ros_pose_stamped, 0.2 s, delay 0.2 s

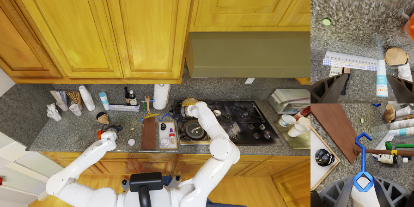R 582 -177 239, 43 62 -66, 45 48 75, 27. L 534 267 185, 76 16 -63, -19 98 2, 59. Camera -87 -37 1111, 67 -4 -74, -6 -100 -1
right_pose: {position: {x: 0.5825, y: -0.1766, z: 0.2391}, orientation: {x: 0.314, y: 0.855, z: 0.399, w: 0.103}}
right_gripper: {position: 0.0275}
left_pose: {position: {x: 0.5339, y: 0.2673, z: 0.1854}, orientation: {x: -0.080, y: 0.899, z: 0.048, w: 0.428}}
left_gripper: {position: 0.0587}

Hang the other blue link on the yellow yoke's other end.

right_pose: {position: {x: 0.5578, y: -0.1623, z: 0.2778}, orientation: {x: 0.108, y: 0.907, z: 0.353, w: 0.202}}
right_gripper: {position: 0.0000}
left_pose: {position: {x: 0.5430, y: 0.3193, z: 0.1554}, orientation: {x: -0.304, y: 0.882, z: 0.034, w: 0.358}}
left_gripper: {position: 0.0600}
